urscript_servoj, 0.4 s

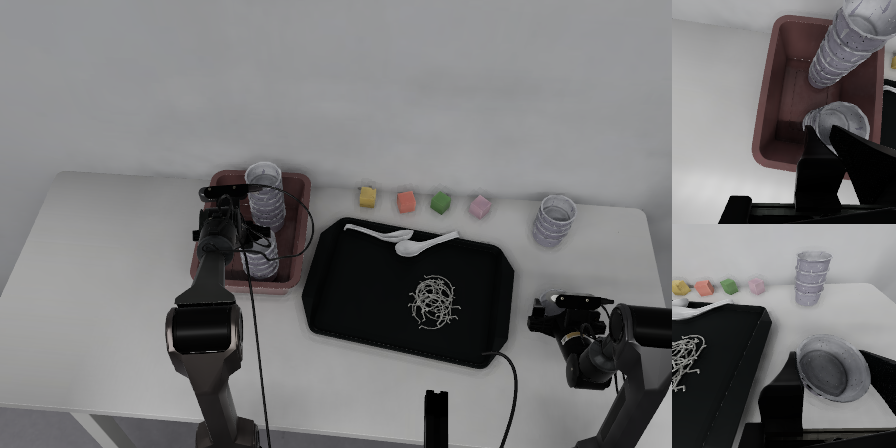R joints -2 107 -17 -1 -56 0, 352 -302 49, 86 0 -51, 0 -100 -1, 76. L joints 8 95 -66 -1 37 1, 407 350 151, 47 6 -88, 12 -99 0, 26. Camera -322 98 1237, 58 4 -81, 7 -100 0
servoj([-0.0291, 1.8603, -0.2908, -0.0129, -0.9733, -0.0079]) # right
rq_move(60) # right
servoj([0.1450, 1.6657, -1.1579, -0.0223, 0.6387, 0.0156]) # left
rq_move(189) # left

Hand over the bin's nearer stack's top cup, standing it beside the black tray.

servoj([-0.0286, 1.9267, -0.2913, -0.0110, -1.0367, -0.0107]) # right
rq_move(88) # right
servoj([0.1398, 1.6964, -1.1397, -0.0235, 0.5807, 0.0159]) # left
rq_move(187) # left
